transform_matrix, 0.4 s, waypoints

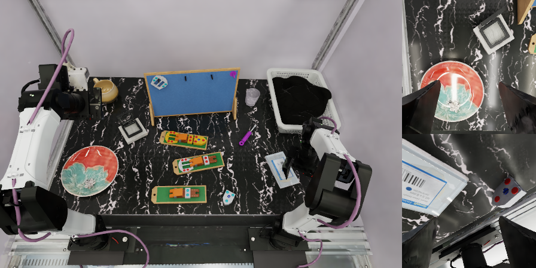R 199 -410 68, -11 -21 -97, -50 -83 24, 80. L 356 340 251, 62 1 -78, 1 -100 0, 77. Camera -124 -21 889, 54 -2 -84, 0 -100 2
right matrix: 0.858 -0.502 -0.112 0.199 -0.514 -0.832 -0.209 -0.410 0.012 0.237 -0.972 0.068; gripper: 0.080
left matrix: 0.781 0.014 0.624 0.356 0.013 -1.000 0.007 0.340 0.624 0.002 -0.781 0.251; gripper: 0.077

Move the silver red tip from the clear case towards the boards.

right matrix: 0.954 0.197 -0.224 0.160 0.174 -0.977 -0.121 -0.452 -0.243 0.077 -0.967 0.078; gripper: 0.081
left matrix: 0.780 0.014 0.625 0.356 0.013 -1.000 0.007 0.340 0.625 0.002 -0.781 0.251; gripper: 0.078
